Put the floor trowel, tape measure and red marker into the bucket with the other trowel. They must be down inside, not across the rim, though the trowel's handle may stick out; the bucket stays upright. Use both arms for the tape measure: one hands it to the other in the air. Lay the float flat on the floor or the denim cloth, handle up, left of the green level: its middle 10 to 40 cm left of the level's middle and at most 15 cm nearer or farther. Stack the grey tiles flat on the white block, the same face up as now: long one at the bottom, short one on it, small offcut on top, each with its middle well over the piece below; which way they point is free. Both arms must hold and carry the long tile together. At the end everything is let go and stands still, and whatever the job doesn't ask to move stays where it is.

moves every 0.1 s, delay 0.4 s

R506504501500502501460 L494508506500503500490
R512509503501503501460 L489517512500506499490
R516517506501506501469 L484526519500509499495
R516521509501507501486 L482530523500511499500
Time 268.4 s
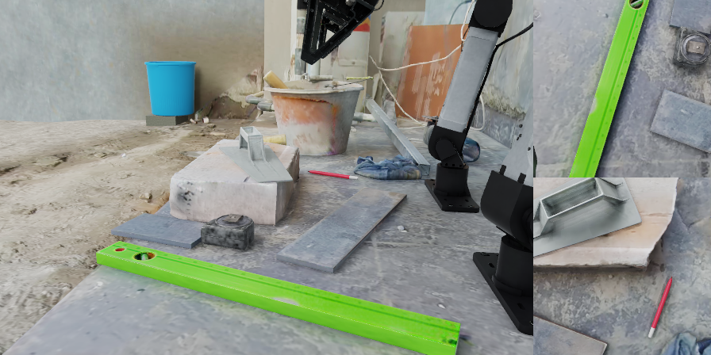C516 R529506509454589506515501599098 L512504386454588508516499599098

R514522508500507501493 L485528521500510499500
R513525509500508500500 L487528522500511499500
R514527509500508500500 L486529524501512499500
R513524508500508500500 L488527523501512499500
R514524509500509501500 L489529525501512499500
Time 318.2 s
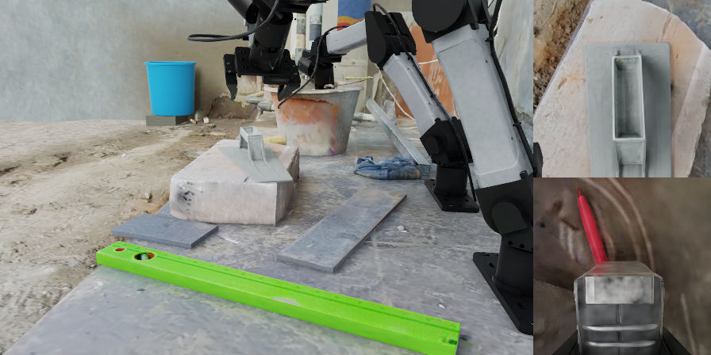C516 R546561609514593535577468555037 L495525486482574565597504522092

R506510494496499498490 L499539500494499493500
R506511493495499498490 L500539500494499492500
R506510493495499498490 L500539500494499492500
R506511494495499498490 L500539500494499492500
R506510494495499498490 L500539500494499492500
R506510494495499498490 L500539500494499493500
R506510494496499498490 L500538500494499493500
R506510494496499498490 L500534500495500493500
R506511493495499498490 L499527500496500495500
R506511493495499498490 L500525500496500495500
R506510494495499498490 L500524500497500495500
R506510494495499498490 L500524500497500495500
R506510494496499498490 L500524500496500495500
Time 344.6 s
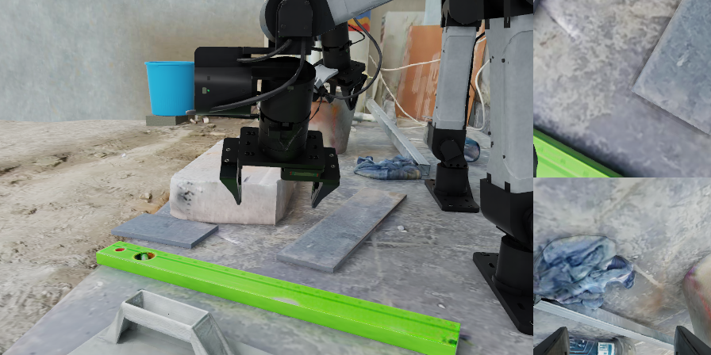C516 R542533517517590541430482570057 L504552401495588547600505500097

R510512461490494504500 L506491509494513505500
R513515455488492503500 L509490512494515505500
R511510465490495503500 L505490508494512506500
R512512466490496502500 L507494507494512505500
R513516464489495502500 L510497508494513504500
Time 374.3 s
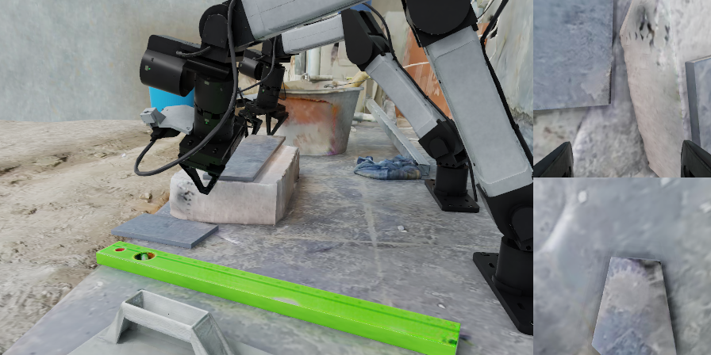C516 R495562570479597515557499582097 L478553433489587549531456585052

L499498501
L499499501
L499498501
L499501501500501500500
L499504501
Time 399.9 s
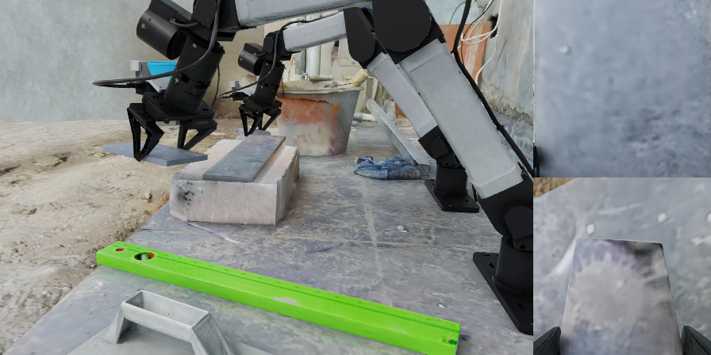C516 R491558572472594520554498584064 L457544441458587524559507580090

R491453489506491505490 L520479538505509502490
R490452491507492506490 L516478532505508503490
R491448489507491507490 L517478532505508502490
R495447485506490507490 L518478532504508502490
R496441483507489507490 L521479536504509502490
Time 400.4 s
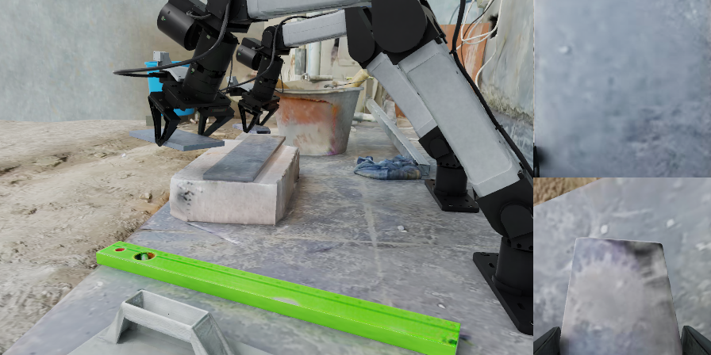C516 R490555570472594520549496587064 L464541454461587530568504573090

R494442486507490508490 L517479530505507503490
R496447484506490507490 L519480530505508502490
R499453481505489506490 L520480530504508502490
R503456478504489504490 L522482534504509502490
R502460480504490504490 L518481529504507502490
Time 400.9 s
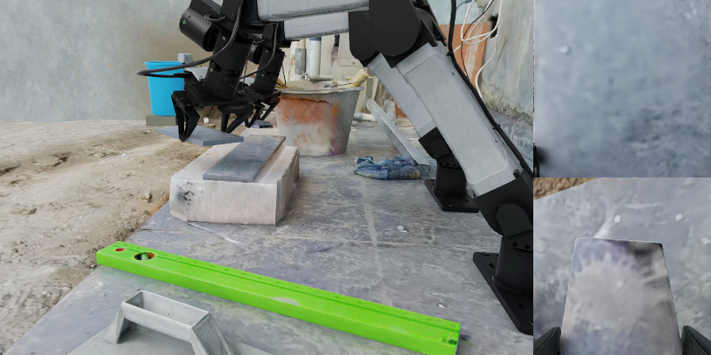C516 R491550567472594517543496590064 L472542468467588534576503565090

R502465477503490503490 L519482529504507502490
R502469473502489502490 L520483530505507502490
R504470469501488502490 L522485533505508502490
R501470475502490503490 L517483527505507502490
R501467472502489504490 L516492523504506501490
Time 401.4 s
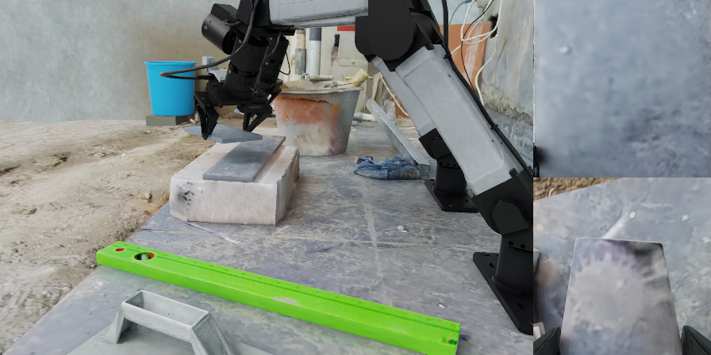C516 R492543563470594516536496593064 L481543479473589536582502557090

R502467468502488503490 L516501518503505500490
R502468468502488503490 L513502514503505500490
R501467464502487503490 L513507511502504499490
R502469463502487503490 L512508509502503499490
R502472468502488503490 L508504506502503500490
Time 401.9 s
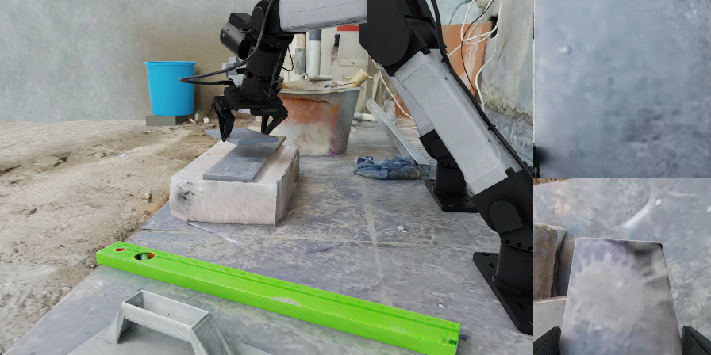C516 R494542556472595511528498596064 L489546490477590538587501549090

R501477471501489503490 L507501504503502500490
R502482474501490502490 L505498503503502500490
R503485475500491501490 L505496502503502500490
R503485477500491501490 L505494502503502501490
R502481482501492502490 L506494502503502500490
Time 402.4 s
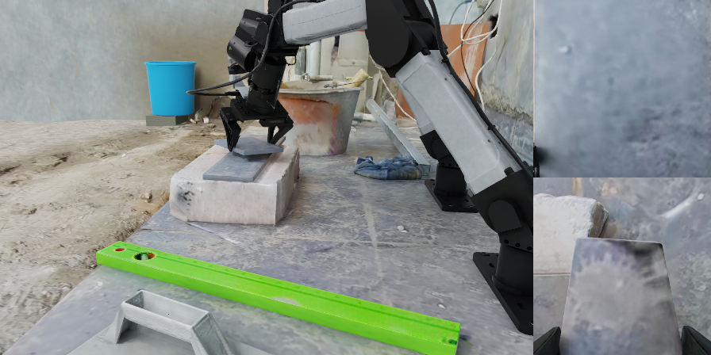C516 R494539546472596506517499599064 L492552493479590538589501546090

R502480483502493503490 L507494499
R502479483502493503490 L507495498
R502479481502493503490 L507496498
R502478481502493504490 L508497497
R503478482501493504490 L508498497
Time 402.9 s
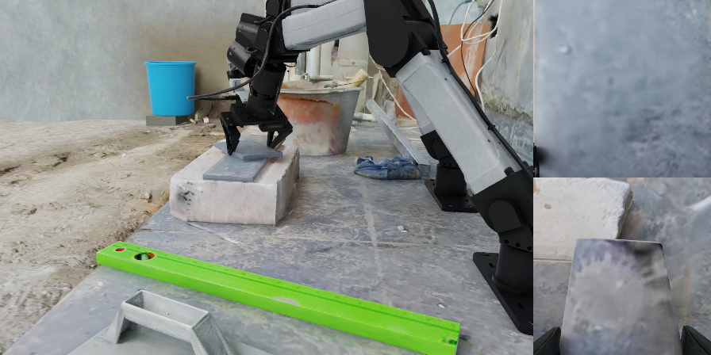C516 R495541540476597502511501599064 L491554494479589540589501546090

R502477485502494504490 L508498497
R501477488502494504490 L508498497
R501477489502495504490 L508498497
R501477490502495505490 L508498497
R500477490502496505490 L507498497
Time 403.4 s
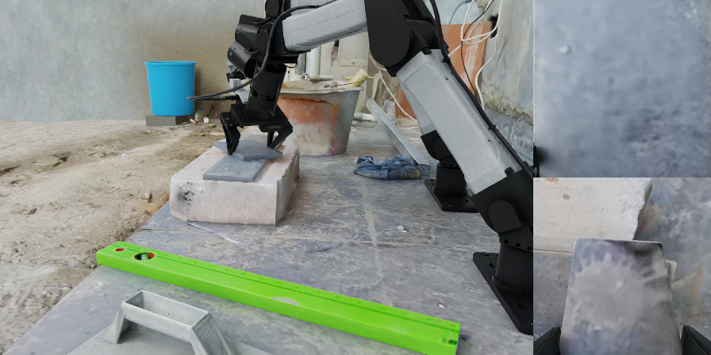C516 R496541537478597500508502600064 L491554494478589541589501546090

R500477490502496505490 L506498498
R500477491503496505490 L504497499
R500477490503496505490 L504497499
R500477490503496505490 L504497499
R500477491503496505490 L504497499
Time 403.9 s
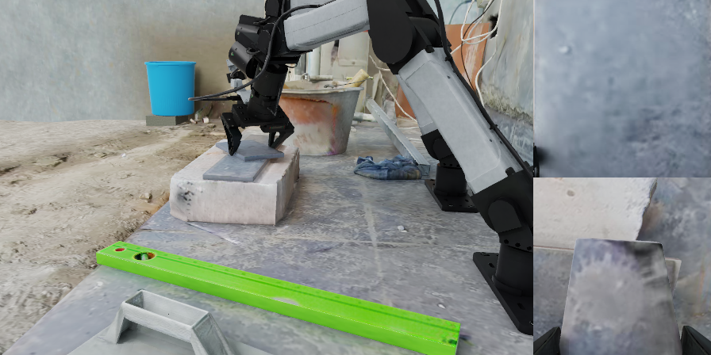C516 R496541537478598499507502600064 L492554494479589541589500546090

R500477491503496505490 L504497499
R500477492503496505490 L503497499
R500477492503496505490 L503497499
R500477492503496505490 L503497500
R500477492503496505490 L503497500
R500477492503496505490 L503497500
R500480493502496504490 L503497500
R500487495501498503490 L503497500
R499495498 L503497500
R499498499 L503497500
R499498499 L502497500
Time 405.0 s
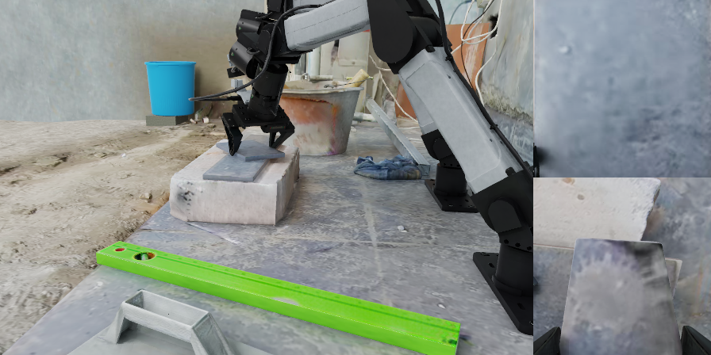C516 R496538535476597500505501600064 L493554494479589541589500546090

R499499499 L501497500
R499498499 L501497500
R499499499 L501497500
R499498499 L501497500
R499499499 L500497500
R499498499 L500497500
R499499499 L498490503502500502514
R499498499 L495482506504500504509
R499499499 L495475506504500504508
R499499499 L492467506505500505500
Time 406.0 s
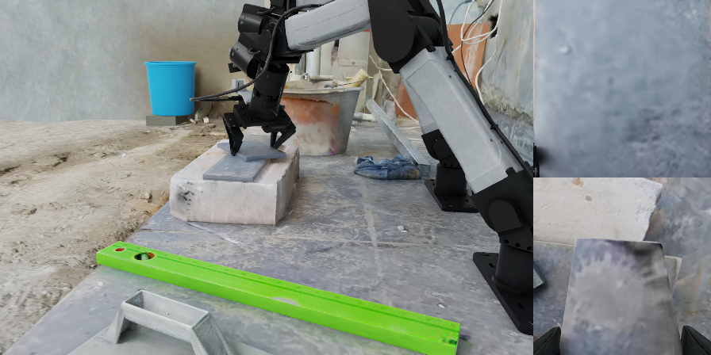C516 R496536535474597501504500600064 L493554494479589541589500545090

R499499499 L490456505505499505500
R499499499 L489448506506500506500
R497501487500500500490 L489443501507500506500
R496504476500500499490 L491445494506500506500
R495504475 L491453493506499506500
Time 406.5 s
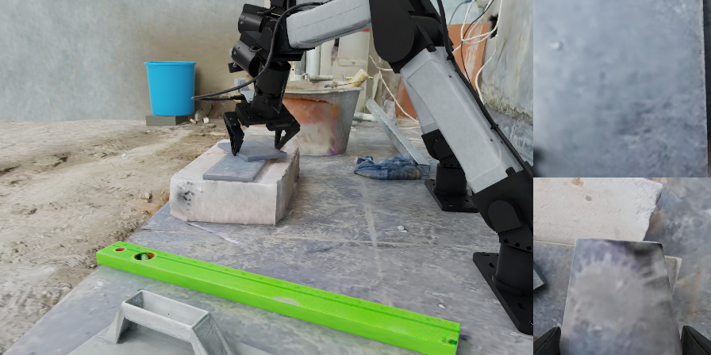C516 R496536535474597501504500600064 L495553493481590540590499545097

R495506473501503499490 L491461485505499505500
R496509471502505498490 L491470476503499504500
R496511465502506498490 L491479467501499501500
R497508476502506498490 L490487472
R497505477501506499490 L491488471
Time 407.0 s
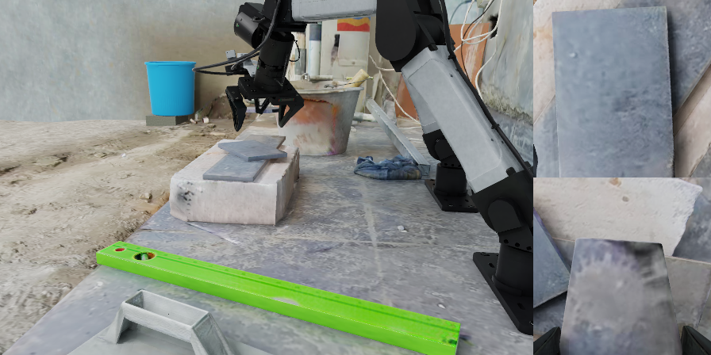C516 R495537526475597499500501600064 L497540492481589541590499543097

R496504475502506500490 L493486467501500502500
R495505466501505501490 L493480461502501503500
R496503475501504501490 L490479472503500504500
R497506482501505501490 L493480470503500504500
R497510487501505501490 L496484465502500502500
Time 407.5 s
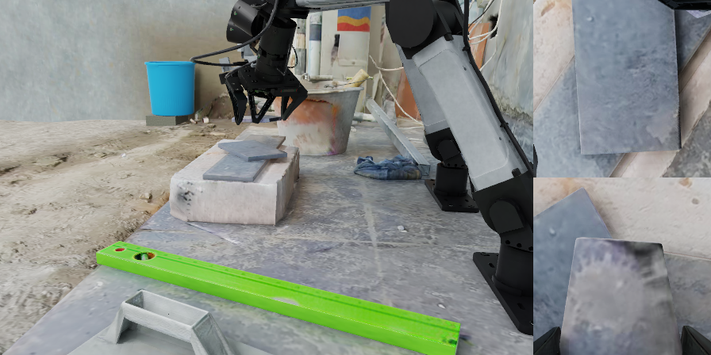C516 R494541513478597499500501600064 L498536482484590540591498542097

R497512484501504501490 L495485460502500502500
R498513487501504501490 L494481458503499504500
R499512493501504501490 L497482458503500504500
R500511498502504500490 L498483460503500504500
R500510500502504500490 L498486461503499504500
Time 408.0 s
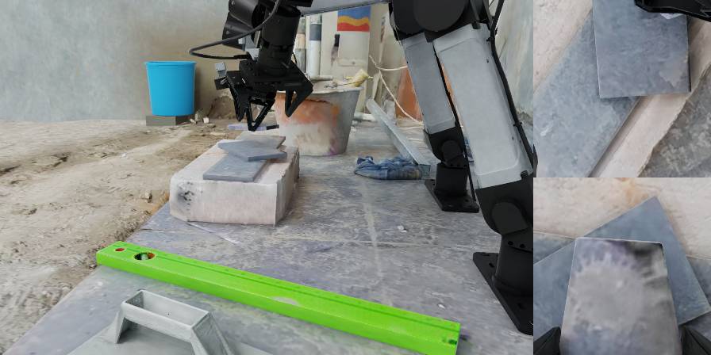C516 R492544501476597498500502600064 L499532469484590540591498541097

R499509501502503501490 L498489464503499504500
R499508502502503501490 L498490469503499504500
R499506502502503500490 L496491474502499504500
R499504502502503500490 L494492482502499504500
R499504503502503501490 L494494484502499504500
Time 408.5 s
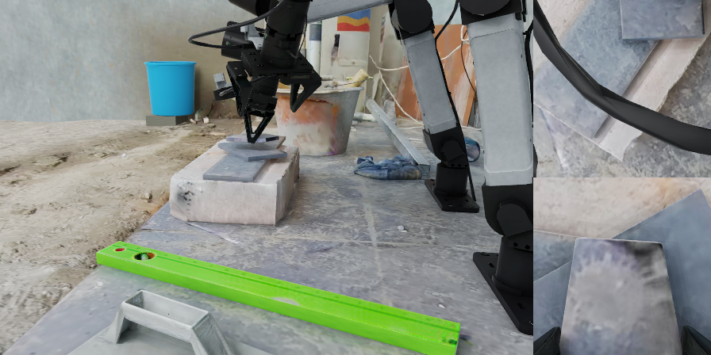C516 R492549496476597498500502600064 L501528452483589541591498542097

R499505503502503501490 L494496485501498503500
R500504503502503500490 L493496486502498503500
R499503504502503500490 L493495487502498503500
R498503503502503501490 L493495488502498503500
R499503503501503501490 L492495488502498503500
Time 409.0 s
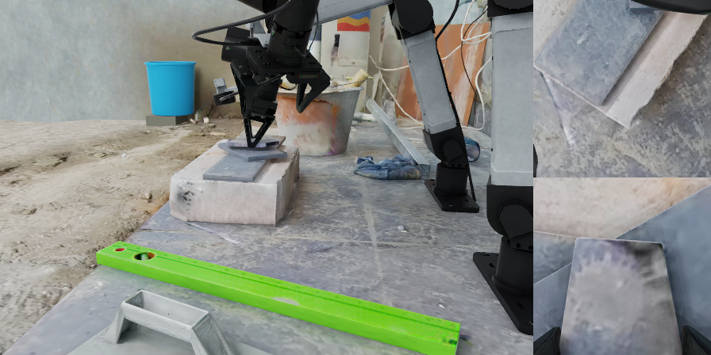C516 R492551496476597498500502600064 L503527444482589542591499542097

R499504503501503500490 L492495488502498503500
R499502503 L491495490501498503500
R499502503 L491494493501498504500
R499502503 L492494495501498503500
R499502503 L491494495502498503500
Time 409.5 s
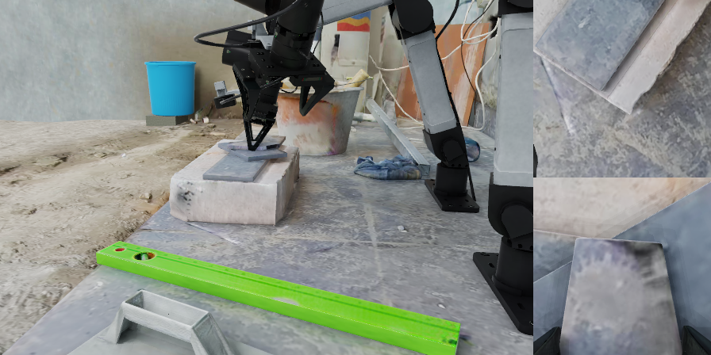C516 R492552496476597498500502600064 L504528440482589542590498543097

R499502503 L491494495502497503500
R499502503 L491494496502497503500
R499502503 L491493496501497503500
R500502503 L490493496501497503500
R500502502 L490493496502497504500
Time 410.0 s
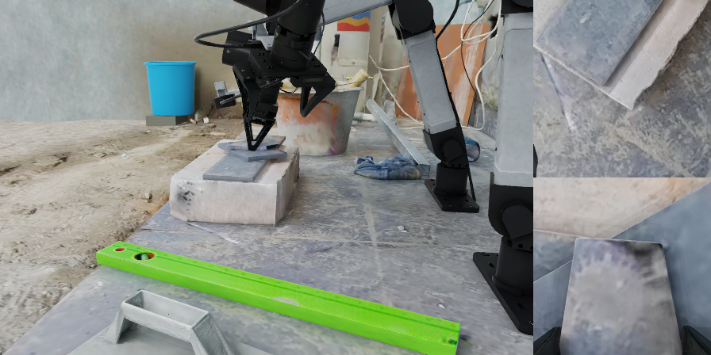C516 R492552496476597498501502600064 L504528439482589542591498542097

R500502502 L490493496502497504500
R500502502 L490493496501497503500
R500502502 L489493496501497503500
R500502502 L489493496501497503500
R500501502 L489493497501497503500
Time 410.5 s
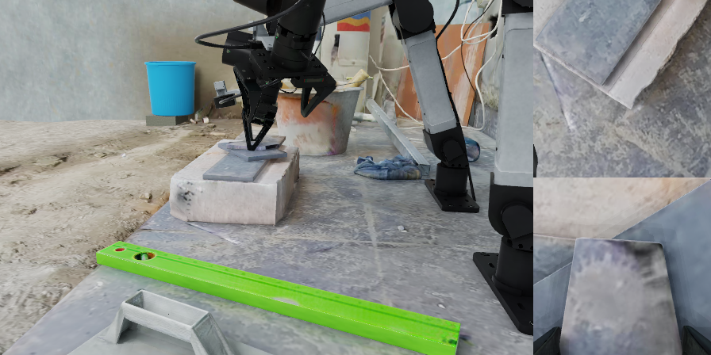C516 R492552496475597499502502600064 L504528439482589542591498542097

L489493497501497503500
L489493496501497503500
L489493496501497503500
L489493497501497503500
L489493496501497503500
L489493496501497503500
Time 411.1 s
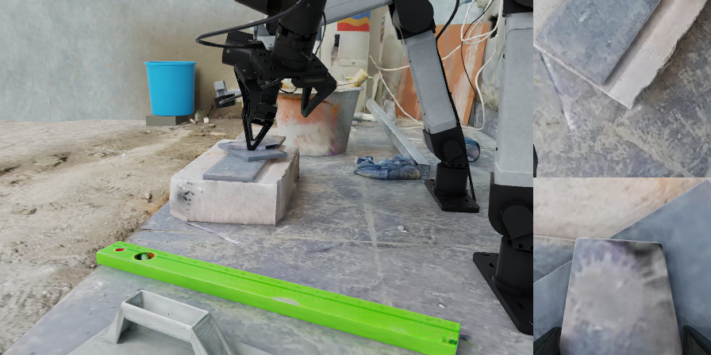C516 R492552497476597499503501600064 L504528439482589542591498542097

L489493497501497503500
L489493496501497503500
L489493496501497503500
L489493496501497503500
L489493497501497503500
L489493497501497503500
L490493497501498503500
L490493497501498503500
R500501500500500500522 L490493497501498503500
R500501500500500500522 L490493497501498503500
R500501500500500500518 L490493497501498503500
L491493499501498503500
L493495500
L495498501
R497497500501500501500 L496499501
R494493500501500503500 L496499501
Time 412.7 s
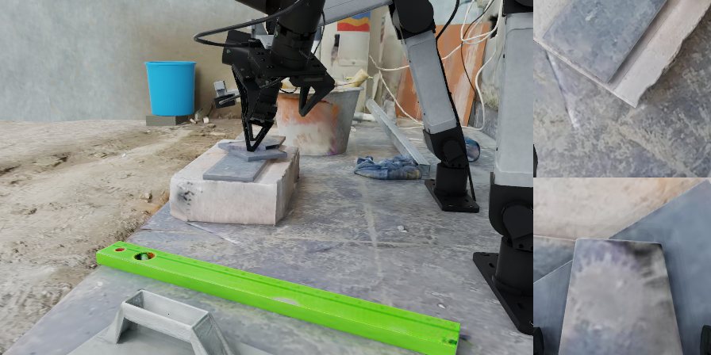C516 R492552497476597500503501600084 L503527438480589542590499544098

R492486501501500503500 L496499500
R492480500500500504500 L496499500
R492470500500500503500 L496499500
R496467500 L496499500
R500457501 L496499500
R507452503 L496499500
R513457504500500501500 L497499500
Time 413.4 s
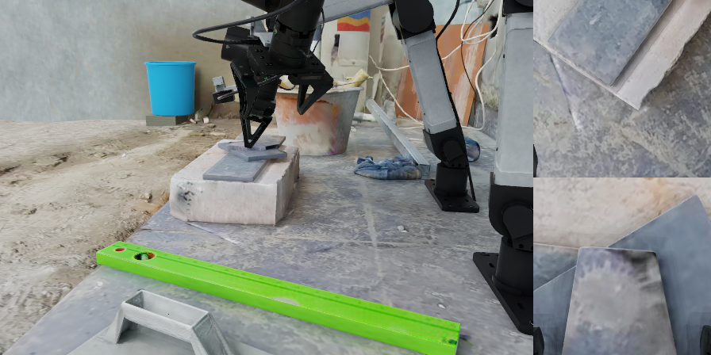C516 R491549497474597500503501600085 L503527438480588542590500544098

R517463505500499501500 L497500500
R512474505 L498500500
R505479503500499503500
R501484501500498504500
R501486501500498503500 L499502500
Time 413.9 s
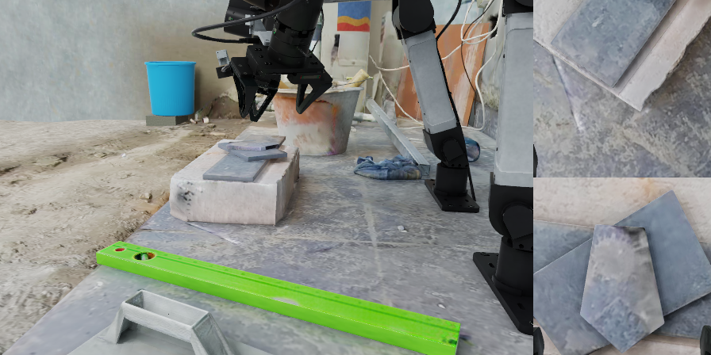C516 R495536497478597500503501600085 L502526438479588543590500544098

R501487501500498503500 L499502500
R500487501500498503500 L499502500
R500487501500498503500 L499502500
R500487501500498503500 L499502500
R501487501500498503500 L499502500
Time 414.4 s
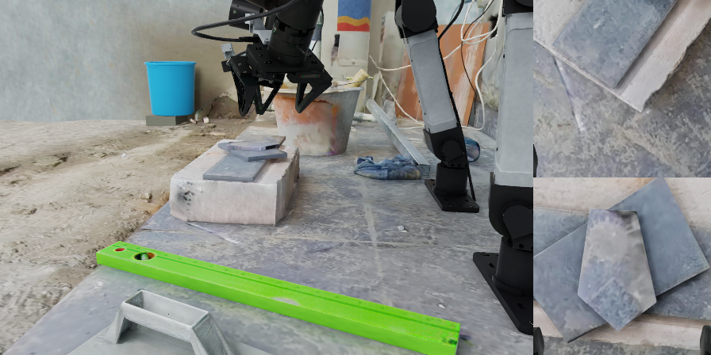C516 R497533498478598500504501600085 L502526438478588543590501544098

R501488500500498503500 L499502500
R500489500500499503500
R501490500500499503500
R501490500500499503500
R501490500
R501490500
R501491500
R500492500
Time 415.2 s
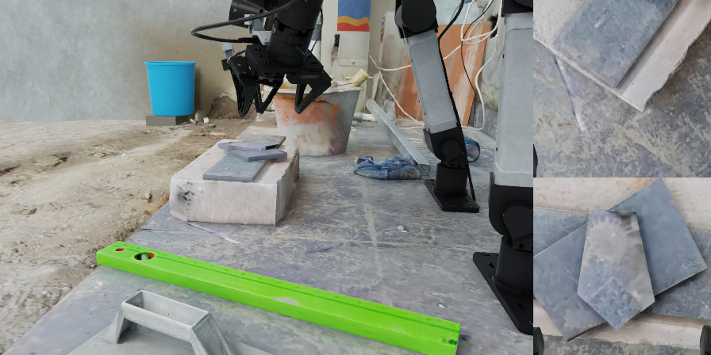C516 R497532498478597500503501600085 L502526438478588542590501544098

R500494500
R500494500
R500494500
R500494500
R500494501
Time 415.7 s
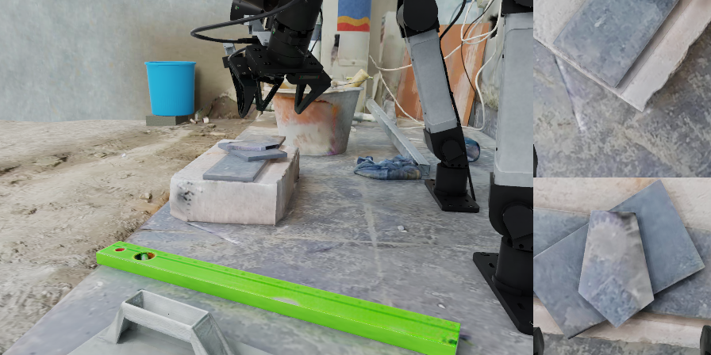C516 R497531498477597500503501600085 L502526438478588542590501544098

R500494501
R500494500
R500494500
R500494500
R500495500
R500495500
R500495500
R500495500
R500495500
R500495500
R500496500
R500497500
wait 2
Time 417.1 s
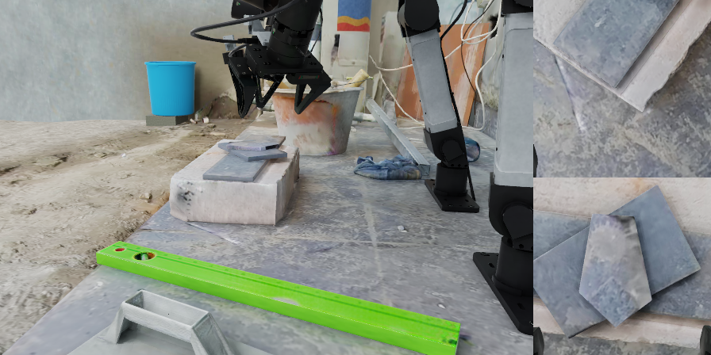C516 R497530498475597500503500600085 L502526438478588542590501544098

done
